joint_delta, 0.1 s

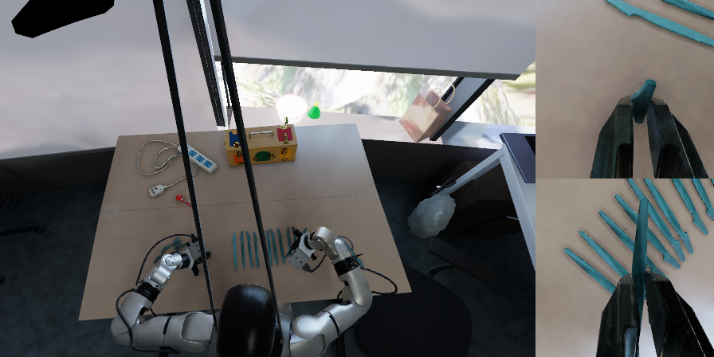R joints -57 -62 39 2 4 -30 82, 267 -113 98, -1 43 -90, 51 78 36, 9. L joints 11 86 1 -21 -50 23 -37, 227 197 42, 39 -53 -75, -80 -60 1, 10. Camera 42 -28 1021, 47 3 -88, 9 -100 1

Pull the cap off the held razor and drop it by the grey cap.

R409548606654357215505491 L401575460606455653485490
